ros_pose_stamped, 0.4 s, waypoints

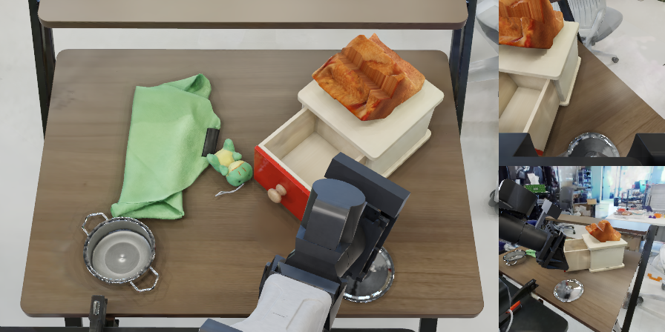R 438 -181 93, 70 -43 -58, -54 -84 -2, 34. Camera -16 -63 1056, 50 2 -87, 4 -100 0
pose: {position: {x: 0.4378, y: -0.1815, z: 0.0931}, orientation: {x: 0.851, y: -0.252, z: 0.444, w: 0.120}}
gripper: {position: 0.0336}

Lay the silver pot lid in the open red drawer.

pose: {position: {x: 0.4284, y: -0.1841, z: 0.0709}, orientation: {x: 0.858, y: -0.253, z: 0.430, w: 0.119}}
